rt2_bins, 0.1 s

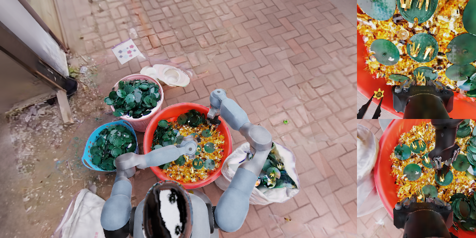R 504 -269 490, -31 2 -95, 53 83 -16, 20. L 485 -165 418, 47 -24 -85, 10 97 -22, 23. Camera 43 -36 1774, 40 -1 -92, -5 -100 -1

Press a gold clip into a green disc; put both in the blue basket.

0 128 128 128 128 128 128 255 122 135 139 122 145 138 255
